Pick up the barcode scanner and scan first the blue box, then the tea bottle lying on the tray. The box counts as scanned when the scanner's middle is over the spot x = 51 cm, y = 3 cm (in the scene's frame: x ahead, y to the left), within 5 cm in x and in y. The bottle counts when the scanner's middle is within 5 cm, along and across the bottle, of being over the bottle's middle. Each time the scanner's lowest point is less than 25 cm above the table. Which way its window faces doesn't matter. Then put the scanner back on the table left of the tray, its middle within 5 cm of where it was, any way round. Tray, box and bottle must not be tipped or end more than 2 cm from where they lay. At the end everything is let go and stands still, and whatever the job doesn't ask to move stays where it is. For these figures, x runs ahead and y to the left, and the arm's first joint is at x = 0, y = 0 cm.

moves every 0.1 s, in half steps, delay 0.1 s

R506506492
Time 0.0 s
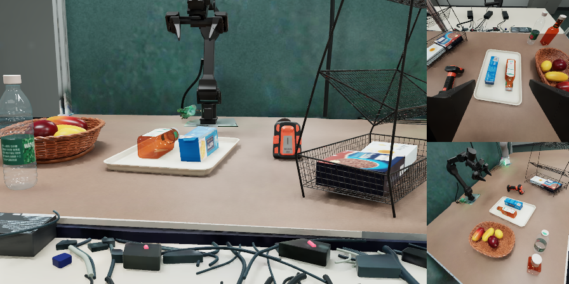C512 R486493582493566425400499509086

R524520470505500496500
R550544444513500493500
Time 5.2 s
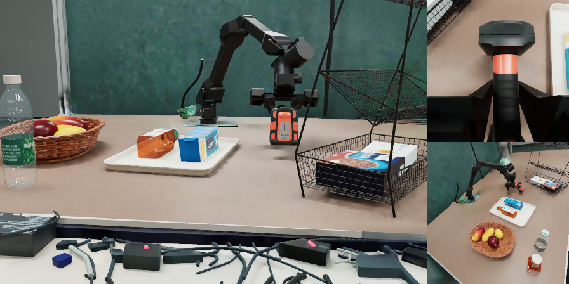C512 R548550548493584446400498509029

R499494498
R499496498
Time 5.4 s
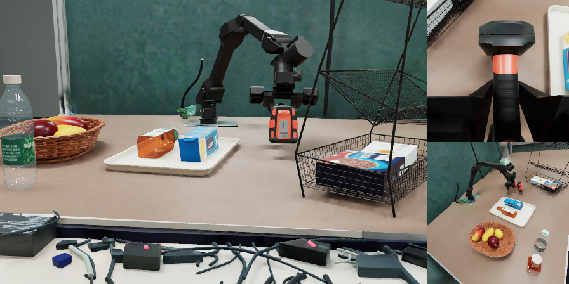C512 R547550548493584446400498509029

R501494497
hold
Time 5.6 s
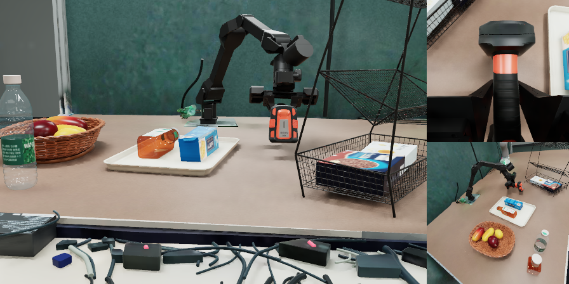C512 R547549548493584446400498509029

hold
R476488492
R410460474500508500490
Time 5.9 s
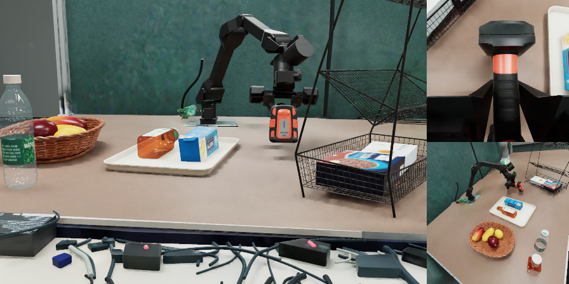C512 R547549548494584446400498508029

R330430463502514499490
R273406470500518500490
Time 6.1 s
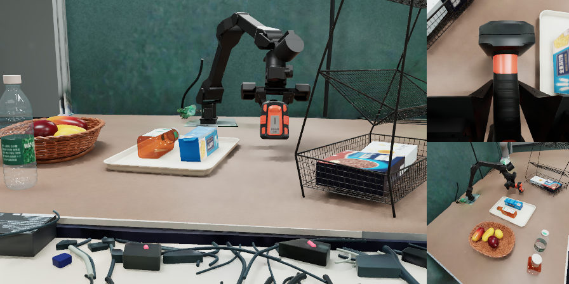C512 R531543544491584447401498514029

R265402494500518500490
R301414513498516501490
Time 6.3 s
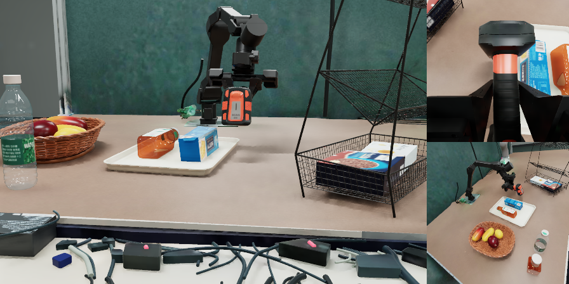C512 R506532542488584447402498520029

R373446519498510501490
R448478510
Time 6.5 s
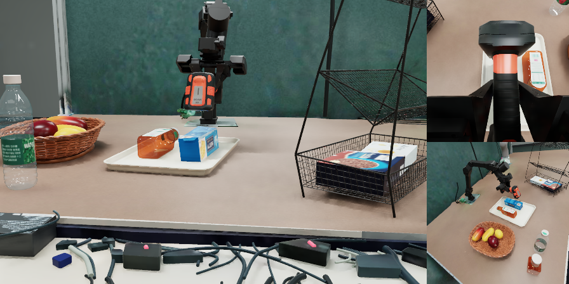C512 R491525544485584447403498524029

R494496502
R504500501
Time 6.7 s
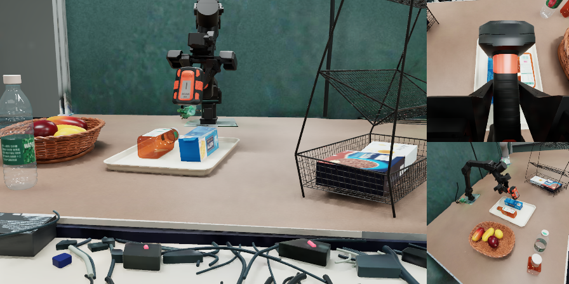C512 R490525545486584447403499524029

hold
hold
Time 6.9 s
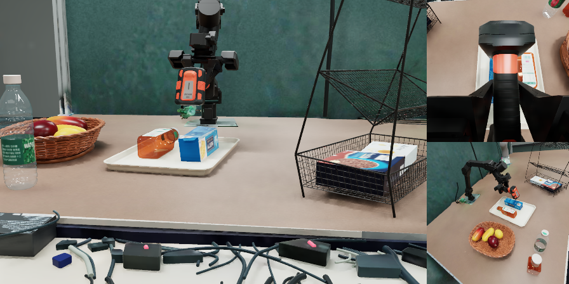C512 R491525545486584447403499524029

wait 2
R465500497
R390500494
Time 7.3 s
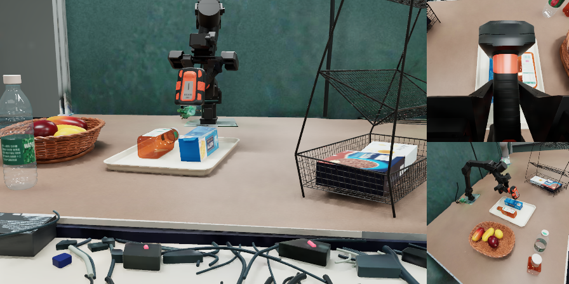C512 R489525545486584447403499524029

R329500501
R348502507
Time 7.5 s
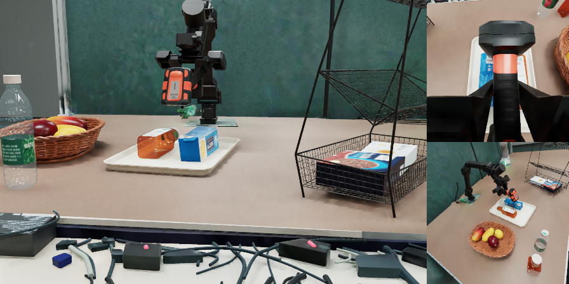C512 R472525545486584447403499525029

R430500506
R491500499
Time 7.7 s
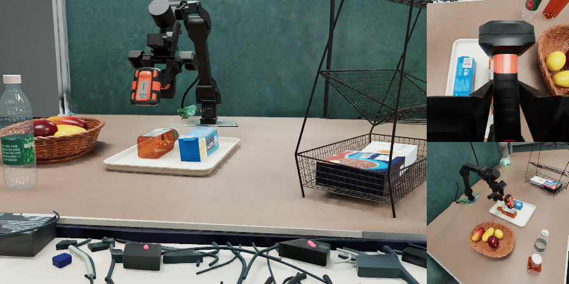C512 R462525546485584448403499525029

R508502499
hold
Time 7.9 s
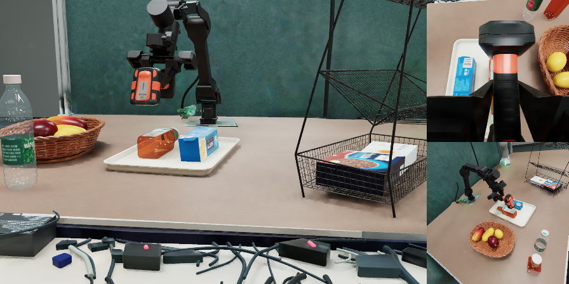C512 R463525545486584447403499524029

hold
hold
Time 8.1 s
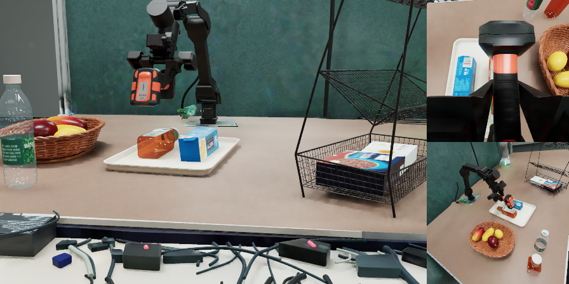C512 R463525546486584448403499524029

hold
R513504495
R548512485502498499490
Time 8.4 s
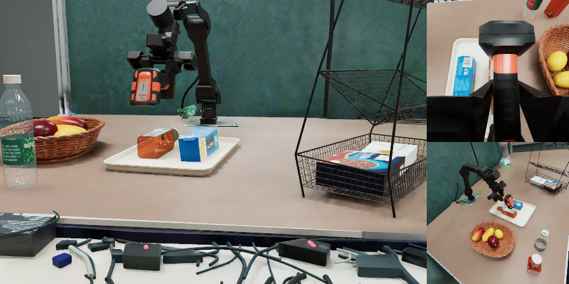C512 R463525545486584447403499524029

R595526475504494499490
R640538470503492497490
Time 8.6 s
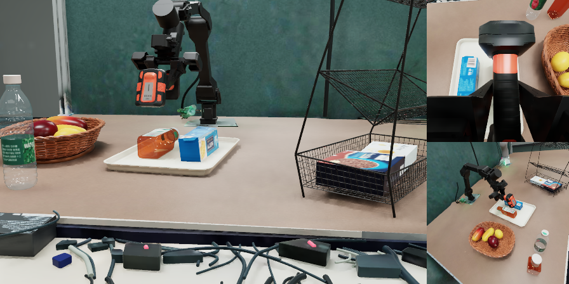C512 R472527543487584448403499523029

R673546473502490499490
R696550486502490499490
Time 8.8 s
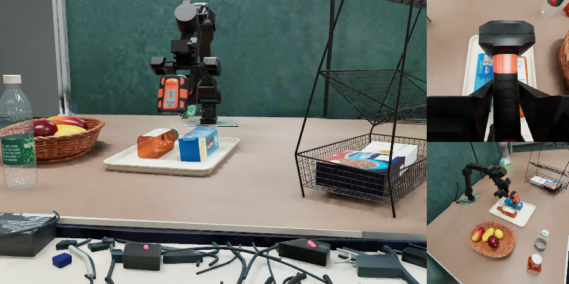C512 R489532540490585448402500519029

R709552503503490501490
R705550521500490500490
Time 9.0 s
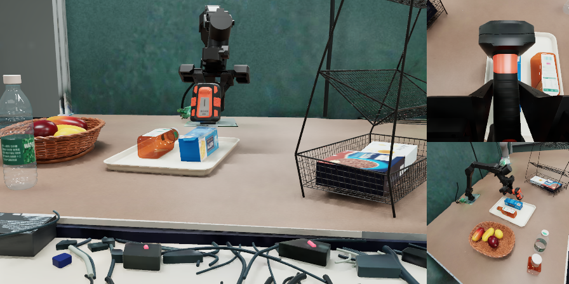C512 R510537539491585448401499516029

R688544533498490501490
R659540541498492501490
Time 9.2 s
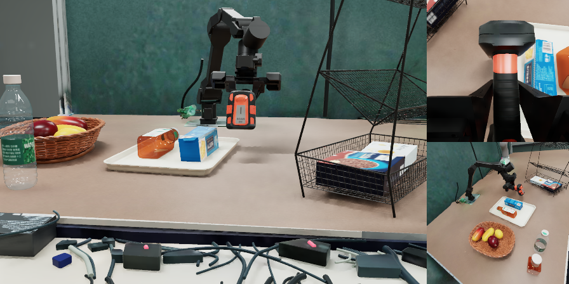C512 R530541543493585447401499511029

R620530538496494501490
R573520525
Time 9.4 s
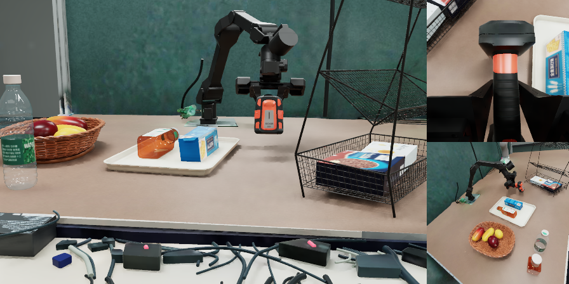C512 R544544547494584446400499509029

R527508510
hold
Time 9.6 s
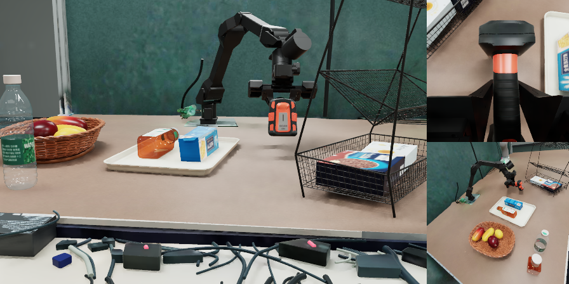C512 R547545548494584445400499509029

hold
hold
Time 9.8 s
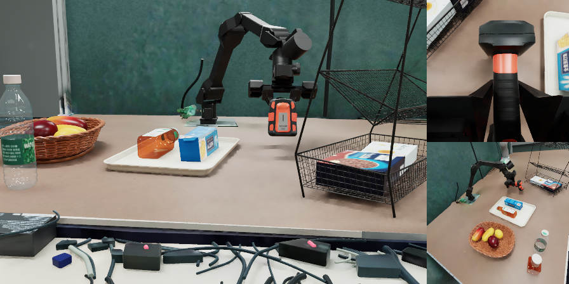C512 R547545548494584445400498509029

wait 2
R503514501
R506522500
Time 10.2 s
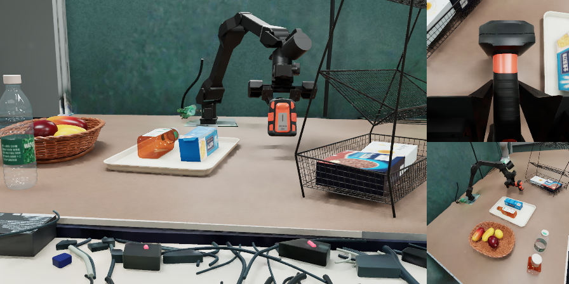C512 R547546548494584445400498509029

R507528502
R506524500
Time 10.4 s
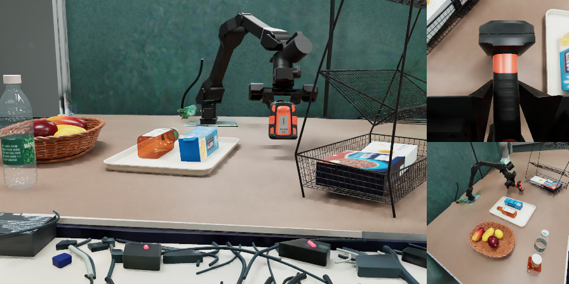C512 R547549548494584446400498509029

R504522501
R504520501
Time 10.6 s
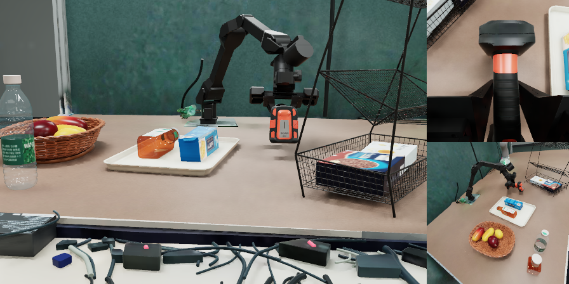C512 R548551548494584446400498509029

R507520502
R504516501
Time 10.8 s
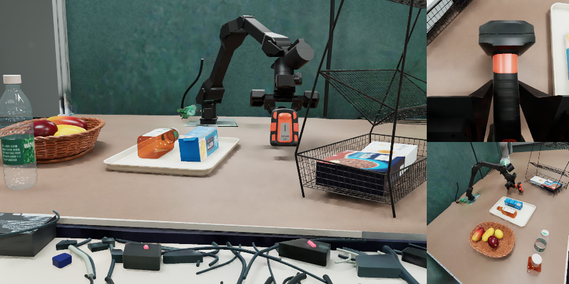C512 R549553548494584446400498509029

R504514499
R502512499
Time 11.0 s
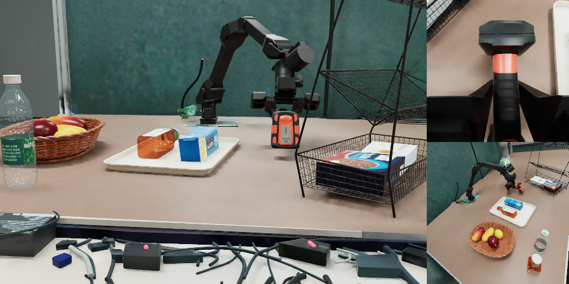C512 R549554548494584446400498509029

R503512501
R503512501
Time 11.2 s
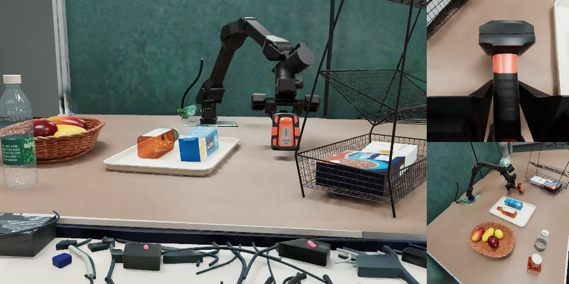C512 R549555548494584446400498509029

R502510499
R502508499
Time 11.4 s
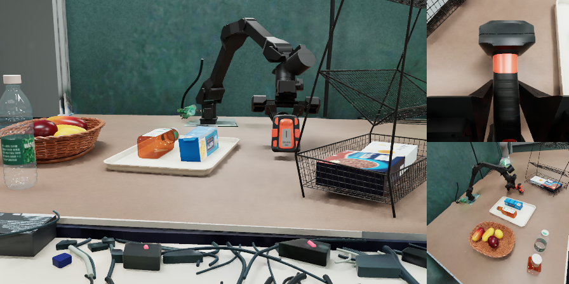C512 R549556548494584446400498509029

R504508499
R502508499
